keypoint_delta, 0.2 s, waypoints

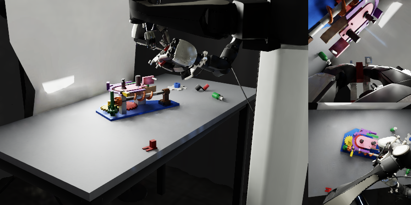R 32 296 1430, -79 39 47, -58 -72 -38, 10, tips -14 -89 77, -13 -53 82, -23 -74 14, -41 -74 7, -58 -73 -5. L 40 226 1469, 77 62 14, -63 72 27, 21, tips 12 -95 78, 13 -48 77, 18 -72 14, 35 -73 4, 53 -71 -3. Camera 492, 0 31 95, 100 0 0

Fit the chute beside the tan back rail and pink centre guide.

R500500500494493496506507504 L459470490496504502504494499t500501500i500500500m500500500r500500500
